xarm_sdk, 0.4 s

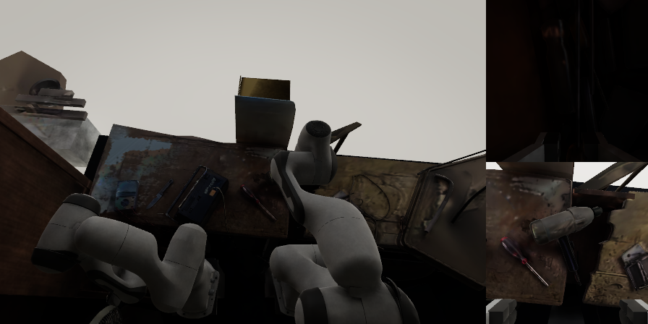R 326 -206 312, 0 -1 -100, -2 -100 1, 78. L -21 524 -121, -21 2 -98, 94 -26 -21, 16. Camera -110 12 1247, 45 -1 -89, -1 -100 0
right.set_servo_cartesian([325.9, -205.7, 312.5, 179.7, 0.0, -0.9])
right.set_gripper_position(850)
left.set_servo_cartesian([-21.0, 524.4, -121.1, -167.9, 2.3, 75.1])
left.set_gripper_position(179)

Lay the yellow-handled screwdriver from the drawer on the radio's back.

left.set_servo_cartesian([-19.1, 527.0, -134.1, -168.2, 2.1, 74.5])
left.set_gripper_position(182)
